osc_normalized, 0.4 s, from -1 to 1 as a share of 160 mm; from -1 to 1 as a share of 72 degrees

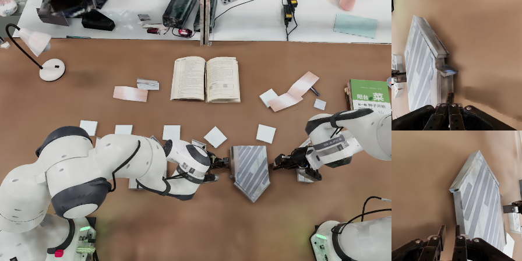R 289 -313 29, -12 67 -73, 8 74 67, 19. L 284 -108 29, 1 -67 -74, -3 74 -67, 0. Camera 1 4 1129, 38 2 -93, 3 -100 -1

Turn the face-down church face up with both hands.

[0.002, 0.041, 0.001, 0.000, 0.000, 0.000, 0.57, 0.000, -0.046, -0.002, 0.000, 0.000, 0.000, 1.00]
